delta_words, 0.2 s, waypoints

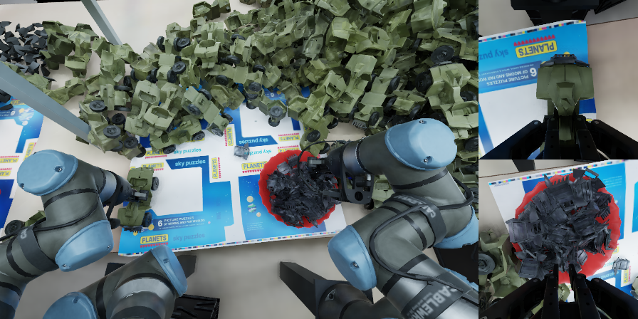R 221 568 174, -16 98 15, -98 -18 9, 20. L -310 626 100, 0 100 0, -100 0 6, 19. Camera 683, 0 94 34, 100 0 0

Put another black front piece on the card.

R left 2 down 15 away 2 tipaway 0 close 2 L right 1 down 3 open 23
